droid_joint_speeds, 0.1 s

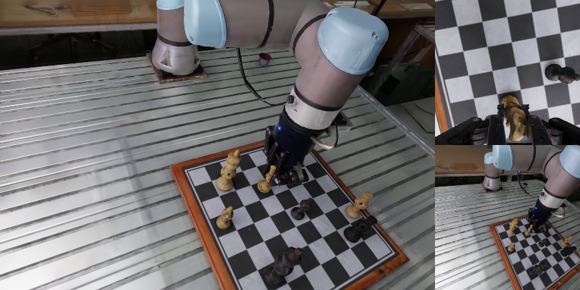R joints 78 -77 116 -129 -91 88, 519 23 73, 0 0 -100, 98 -18 0, 25. Camera 722 -272 500, -55 39 -74, 42 89 16

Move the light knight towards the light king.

[0.00, 0.00, 0.00, 0.00, 0.00, -0.01, 0.43]
